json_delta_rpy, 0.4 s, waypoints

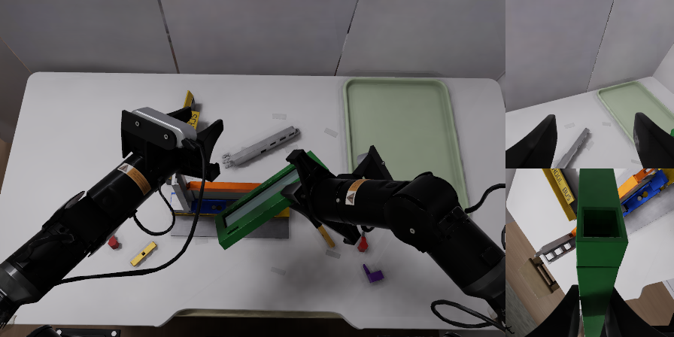R 238 -63 308, 31 54 -78, -55 -57 -61, 16. L 332 79 358, 78 -55 -30, -49 -84 24, 54. Camera 32 2 929, 37 0 -93, 2 -100 1

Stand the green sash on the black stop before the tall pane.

{"right": {"position": {"x": -9.1, "y": -7.8, "z": -27.4}, "rotation": {"roll": 0.9, "pitch": 17.3, "yaw": -12.9}, "grip": 0.00}, "left": {"position": {"x": -32.7, "y": -6.7, "z": -46.2}, "rotation": {"roll": 15.3, "pitch": 19.2, "yaw": 3.2}, "grip": 0.28}}
